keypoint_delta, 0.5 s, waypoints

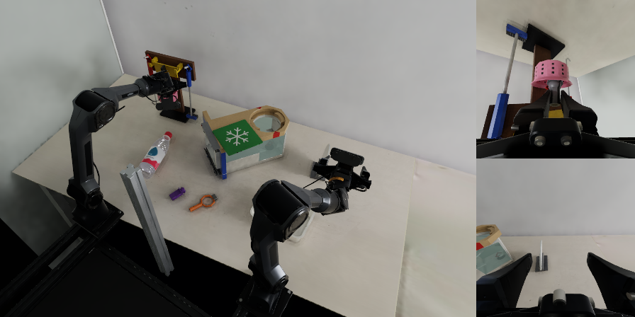R 330 791 671, 39 34 85, 91 0 -42, 99. L -283 800 1067, -19 65 74, -98 -6 -19, 18. Camera 993, 0 75 66, 100 0 0

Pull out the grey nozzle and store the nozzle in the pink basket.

R500500500495500502504501498 L499514505519500503484498496
